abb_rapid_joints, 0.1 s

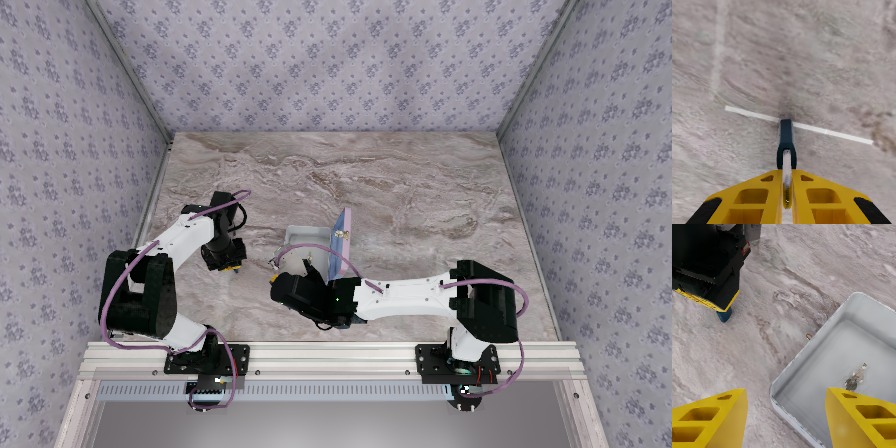R joints 80 96 62 -10 34 27, 169 108 146, 65 49 -58, 61 -79 1, 41. L joints -8 86 50 -54 1 -23, 234 269 44, 0 0 -100, 26 -97 1, 4. Camera -164 -8 945, 50 0 -86, 0 -100 0
T_ROB_R: MoveAbsJ [79.8,95.5,62.2,-10.4,34.1,26.9], vmax, fine, tool0;
T_ROB_R: g_MoveTo 40.6;
T_ROB_L: MoveAbsJ [-7.9,85.9,50.1,-53.6,0.9,-23.2], vmax, fine, tool0;
T_ROB_L: g_MoveTo 3.7;

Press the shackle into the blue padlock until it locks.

T_ROB_R: g_MoveTo 40.0;
T_ROB_L: MoveAbsJ [-7.9,86.7,50.3,-53.5,1.0,-23.0], vmax, fine, tool0;
T_ROB_L: g_MoveTo 0.0;
